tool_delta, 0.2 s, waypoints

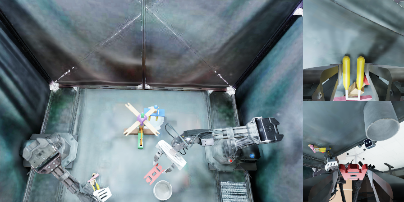R 71 998 136, -47 75 -47, 70 0 -71, 43. L -246 1215 37, -11 98 18, -88 -1 -47, 34. Camera 1228, 3 90 43, 100 -3 0

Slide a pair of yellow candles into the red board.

R500500500500500500457 L500499493500500499466
